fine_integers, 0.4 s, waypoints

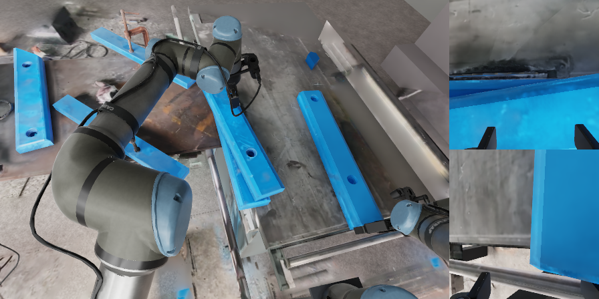R 201 -510 42, 14 50 -86, 2 -87 -50, 87. L 720 -178 145, 13 -20 -97, -99 -5 -12, 77. Camera 94 30 799, 52 -18 -84, -19 -98 9
20147,-51023,4242,-26145,154,-1866,8696,71976,-17763,14507,22136,-21222,3614,7656

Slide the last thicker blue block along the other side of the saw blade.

22682,-51218,4408,-26153,111,-1960,8724,71973,-17759,14504,22135,-21219,3605,7666
